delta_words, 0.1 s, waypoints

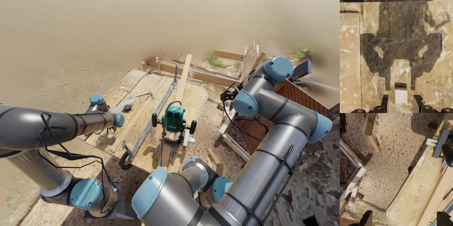R 324 496 503, -1 89 46, -100 0 -1, 87. L -409 887 579, 0 100 0, -92 0 40, 38. Camera 923, 2 77 64, 100 -2 0

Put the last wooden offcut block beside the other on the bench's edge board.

L left 2 down 18 near 3 ccw 1 open 1
